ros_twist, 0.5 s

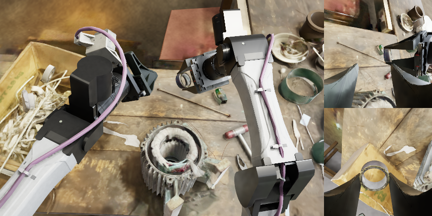R 448 -69 243, 36 31 -88, -81 -36 -46, 42. L 403 38 316, 88 -36 -30, -14 -82 56, 50. Camera 30 -11 839, 48 0 -88, 4 -100 2

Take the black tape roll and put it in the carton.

right_twist: {linear: {x: -0.001, y: 0.032, z: 0.022}, angular: {x: 0.08, y: -0.05, z: 0.08}}
right_gripper: {position: 0.000}
left_twist: {linear: {x: -0.006, y: -0.023, z: 0.004}, angular: {x: -0.08, y: -0.02, z: 0.01}}
left_gripper: {position: 0.050}
